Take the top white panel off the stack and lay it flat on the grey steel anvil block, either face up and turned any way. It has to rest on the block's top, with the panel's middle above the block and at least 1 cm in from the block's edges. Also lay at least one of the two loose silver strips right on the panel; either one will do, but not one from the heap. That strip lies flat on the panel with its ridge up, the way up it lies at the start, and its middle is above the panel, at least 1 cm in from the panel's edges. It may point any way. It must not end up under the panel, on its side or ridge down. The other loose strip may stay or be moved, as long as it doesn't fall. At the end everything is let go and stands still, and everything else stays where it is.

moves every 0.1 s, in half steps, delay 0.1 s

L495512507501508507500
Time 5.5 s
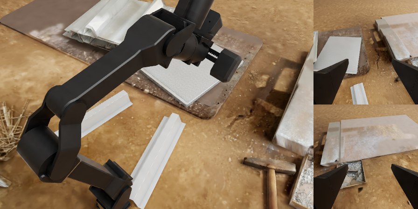C549 R625609295555564554572497431087 L533608382554562558573501431086

L490524516501518513500
L480552531501538528484
L473570542500552540484
L467584550501562547483
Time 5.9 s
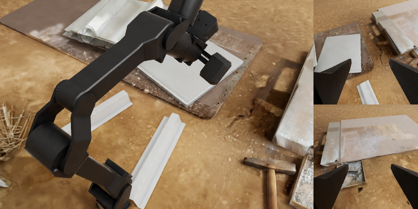C549 R625609295555564554572497431086 L530615386554569548559510420069

L465588554500566548494
L464590559501566550480
L464590559502568551494
L462590557501568550480
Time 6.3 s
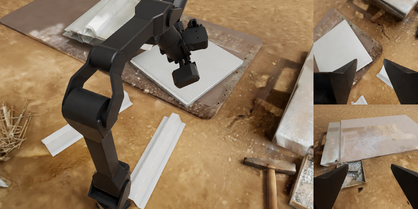C549 R625609295555564554572497431086 L522633397544586524511522403044

L459590560502568551494
L461590558501566550480
L462588557501564550495
L464584553502552538487
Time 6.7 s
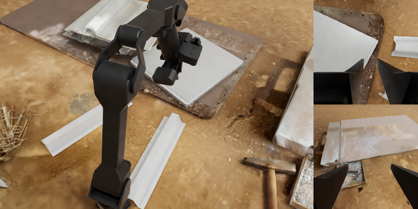C549 R625609295555564554572497431086 L515651408520598508459516410019

L467578553501540528500
L473568545500520516495
L478560538501508507500
L486542526
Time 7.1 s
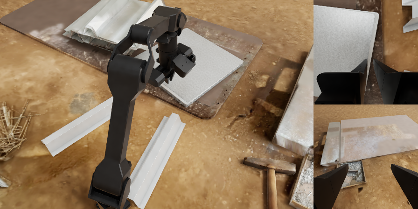C549 R625609295555564554572497431086 L509666417505600505437507423012

L489528518
L494512508
L500504503
hold
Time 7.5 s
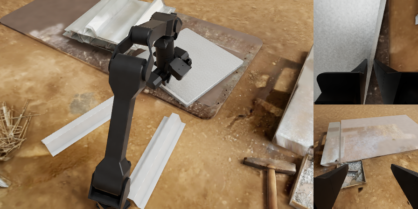C549 R625609295555564554572497431086 L507672420504600505437506423012

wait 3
L502492499
L500486497
L519480491510496494510
L535476485516494488510
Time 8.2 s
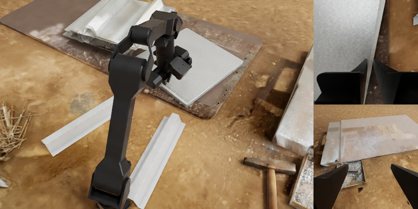C549 R625609295555564554572497431086 L507670420505600506437508423014

L562480477527492482524
L577482475533490477516
L586486470538488474527
L586486470538488474516
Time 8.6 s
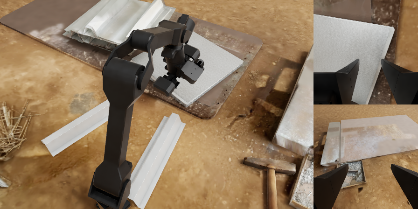C549 R625609295555564554572497431086 L520666415517595526444531423046

L584488471537488475527
L584486471536488474515
L567498476536490474518
L551510482534492478507
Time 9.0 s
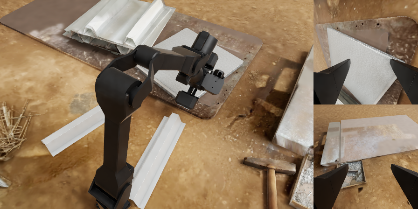C549 R625609295555564554572497431086 L537663410529581551458559431079

L526522493526496485506
L511526501521498487500
L508522512513500491500
L510514518510500494500
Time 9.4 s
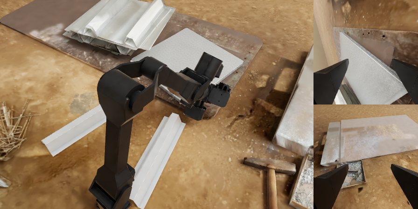C549 R625609295555564554572497431086 L542667409536567565467574442085

L511502522507500496500
L509500519506500498500
L506498510504500499483
L503496503503500500483
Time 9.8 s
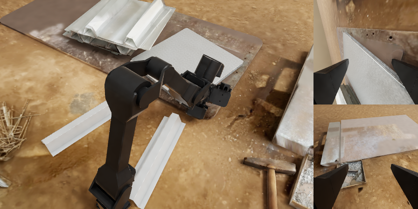C549 R625609295555564554572497431086 L544668413538562568469578446080

L499496498500500500471
L496496495500500500484
L496494495500500500464
L498494494500500500485
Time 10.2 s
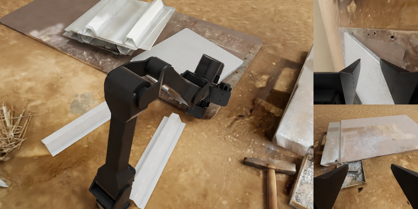C549 R625609295555564554572497431086 L544667412538562569469579446035

L498494494500500500474
L498498494500500500494
L499498496500500500487
hold
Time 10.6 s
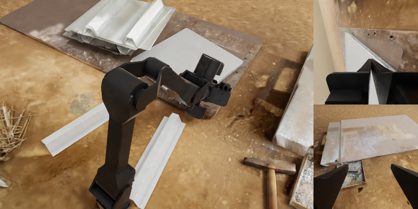C549 R625609295555564554572497431086 L543666412538562569469579447000

hold
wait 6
L497500497498500501514
L496498495498500501508
L495496491494500502523
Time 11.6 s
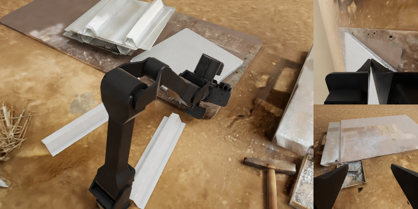C549 R625609295555564554572497431086 L543666411538562569469578446007

L494494490493500504511
L494492487493500504530
L494492487493500504516
L494492487493500504529
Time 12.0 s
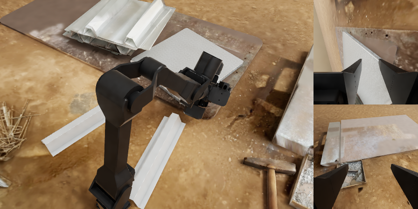C549 R625609295555564554572497431086 L541665409535566566467575443039

L492490488493500504517
L494490487493500504527
L494490487493500504514
L495494491496500501515
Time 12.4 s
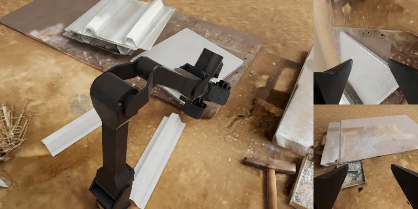C549 R625609295555564554572497431086 L540663406533571562465571439076

L498496494498500501500
L499498498498500501505
hold
hold
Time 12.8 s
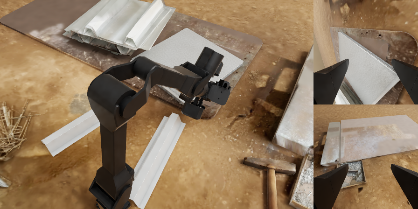C549 R625609295555564554572497431086 L539662405533572561464569437085

hold
hold
L502492499
L502488499
L508484506
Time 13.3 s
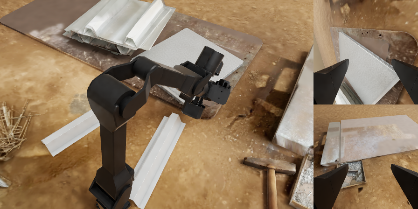C549 R625609295555564554572497431086 L540662405533572561464569437085

L515484514
L525492526498502501500
L533502535
L537506539497500503500
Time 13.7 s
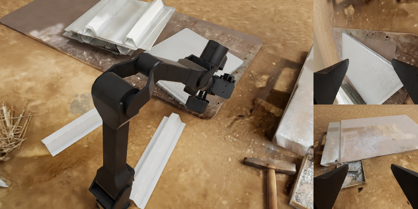C549 R625609295555564554572497431086 L543659409533573561464569437085

L537508539496500501500
L537510539
L537510539497502503500
L528516532504500499500
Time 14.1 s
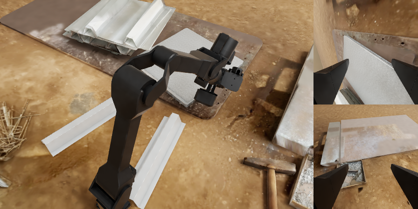C549 R625609295555564554572497431086 L551661417532574559463567436085

L521522524509500495500
L512532514512500492500
L508532509516500491500
L508524512515500492500
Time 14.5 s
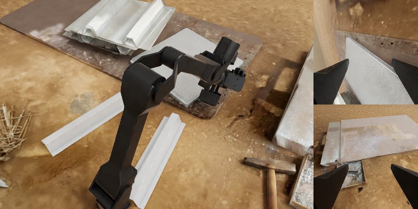C549 R625609295555564554572497431086 L555666421535569563466572440085

L510514518512500495500
L512504519507502496500
L512500519506500498500
L505498512502500499483
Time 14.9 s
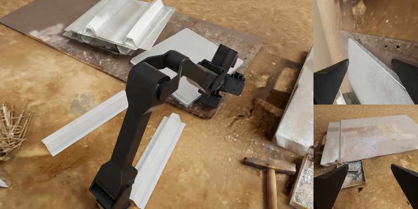C549 R625609295555564554572497431086 L557668424538563568469578446085

L503496503502500499483
L497496497500500500470
L496494495500500500486
L498494494500500500464
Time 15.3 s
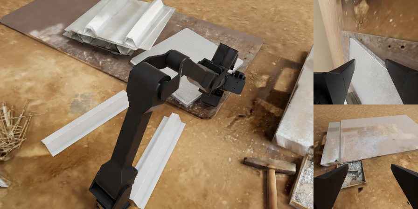C549 R625609295555564554572497431086 L557667425538562569469579447048

L498494494500500500486
L498498494500500500474
L496498495500500500494
L497498497498500501486
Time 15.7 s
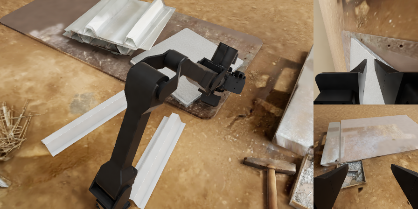C549 R625609295555564554572497431086 L557666424538562569469579447007

L499498498
hold
hold
hold
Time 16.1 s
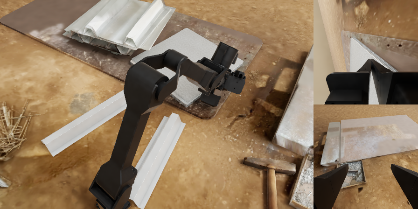C549 R625609295555564554572497431086 L556666424538562569469578446000

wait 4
L497500497500500500514
L498500494498500501508
L495496491495500504523
L495492491494500502511
L494490490494500502530
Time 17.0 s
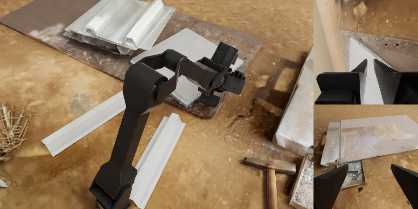C549 R625609295555564554572497431086 L555666423537564567467577445020

L492490488493500504516
L495490486493502504529
L494492487493502504517
L494492487493500504527
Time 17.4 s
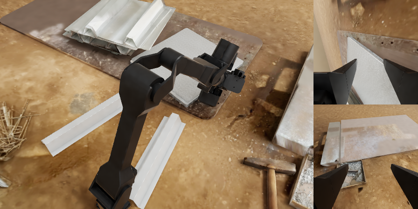C549 R625609295555564554572497431086 L554664420535568564465573441059

L492490488493500504515
L495492491494500502515
L496494495
hold
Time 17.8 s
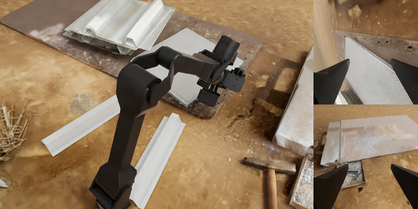C549 R625609295555564554572497431086 L553663418534572561464570438083

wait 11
L500496497
L500488497
L500486500498500501500
L501484502
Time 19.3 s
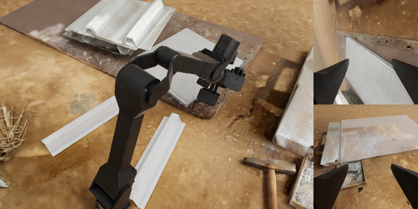C549 R625609295555564554572497431086 L553661418534572561464569438085

L502492506498500501500
L504502507497500503500
L505506512
L506508510497500503500
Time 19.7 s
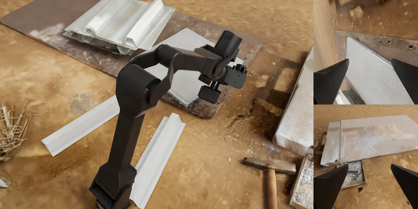C549 R625609295555564554572497431086 L553660418533573560463568437085

L506508510
L505510509
L504516507503500497500
L502522506509500495500
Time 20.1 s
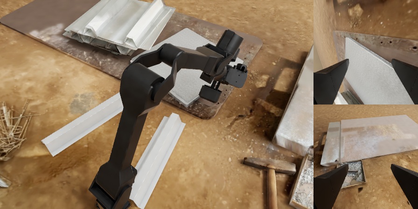C549 R625609295555564554572497431086 L554662420532574559463567436085

L502528506513500491500
L504530505516500491500
L508524512513500494500
L512512519510500494500
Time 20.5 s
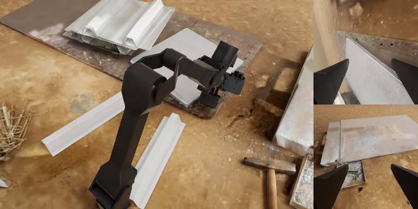C549 R625609295555564554572497431086 L555667421536567565466574442085

L511502522507500496500
L510498520507500496500
L505496512503500497484
L503496503502500499484
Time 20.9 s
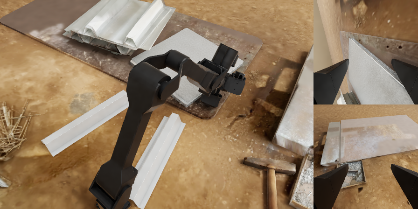C549 R625609295555564554572497431086 L557668425538562568468578446080

L499496498500500500470
L497492497500500500485
L498496494500500500464
L498494494500500500485
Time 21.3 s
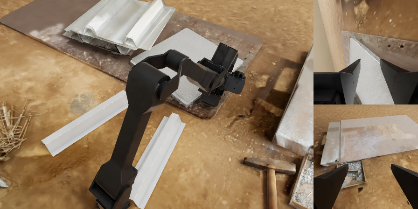C549 R625609295555564554572497431086 L557667425538562568469578446035

L496496495500500500474
L497494497500500500494
L500496497500500500486
L499498498
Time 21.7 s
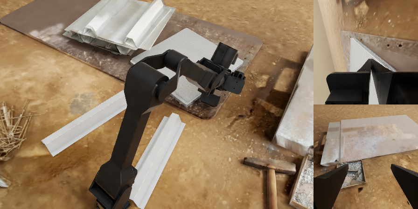C549 R625609295555564554572497431086 L556666424538562568468578447000

hold
hold
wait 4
L499498498500500500514
L497498497498500501508
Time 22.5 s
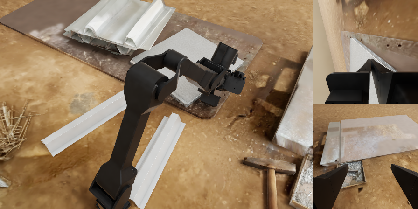C549 R625609295555564554572497431086 L556666424538562568468578447000

L496496493494500502523
L494494490493500504511
L494492487493500504531
L492492485493500504516
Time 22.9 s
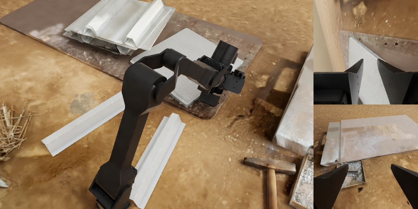C549 R625609295555564554572497431086 L555665422537565566467576444030

L492490485493500504529
L494490487493500504516
L494492487493500504527
L494494487493500504515
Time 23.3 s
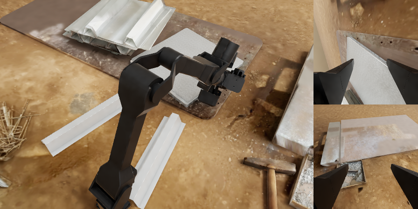C549 R625609295555564554572497431086 L553663420534569563465572440067

L496494490494500502516
L499494493
L500496497
hold
